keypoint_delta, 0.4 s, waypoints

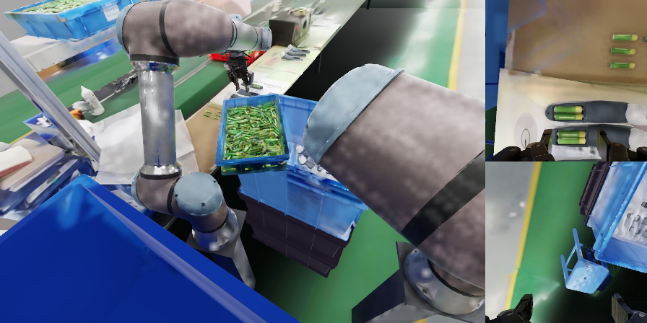R 561 265 502, 11 89 44, -96 -2 27, 87. L -82 569 1029, 0 100 0, -86 0 52, 52. Camera 670, -10 73 68, 99 14 0

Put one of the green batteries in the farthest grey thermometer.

R500500500504500499496500501 L373557446496500502504500497
